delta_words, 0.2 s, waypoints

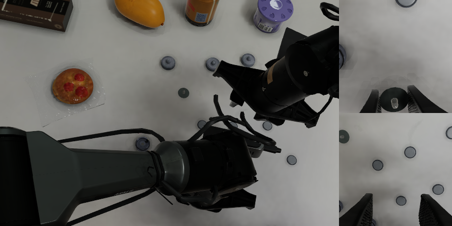R 188 564 256, -7 98 17, 90 14 -42, 38. L 114 666 127, -1 100 0, 97 1 -25, 22. Camera 708, 10 92 39, 99 -10 0

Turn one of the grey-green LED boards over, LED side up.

R open 1 L right 5 down 23 ccw 1 tipright 1 close 6
